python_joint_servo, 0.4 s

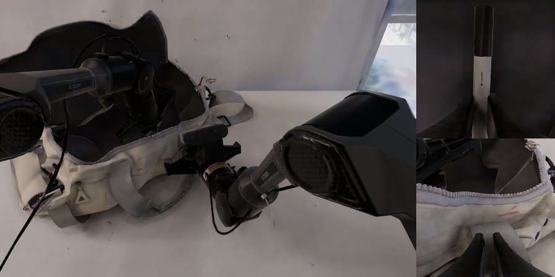R joints 40 139 -68 17 -58 -6, 477 18 47, 90 41 -17, 42 -91 0, 8. L joints -23 141 -117 11 51 -76, 538 127 30, 38 4 -92, 70 -67 26, 12. Camera -6 -36 471, 76 3 -65, 3 -100 -1
right.servo_j([0.701, 2.422, -1.185, 0.295, -1.005, -0.107])
right.gripper.move(0.008)
left.servo_j([-0.406, 2.455, -2.043, 0.196, 0.886, -1.327])
left.gripper.move(0.012)

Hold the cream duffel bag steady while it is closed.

right.servo_j([0.700, 2.435, -1.181, 0.296, -0.999, -0.112])
left.servo_j([-0.401, 2.481, -2.059, 0.199, 0.891, -1.329])
left.gripper.move(0.030)
